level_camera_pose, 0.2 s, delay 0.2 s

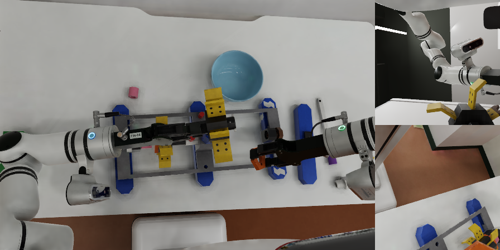R 276 659 95, -64 76 -10, -76 -60 25, 47. L 102 543 122, 95 -29 11, 29 96 4, 22. Camera 892, 16 96 23, 99 -17 0
R569665274436576490424440525047 L526636281595471511529596504022

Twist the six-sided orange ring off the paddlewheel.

R574677270452587492413454515002 L526636280595471511529596504000
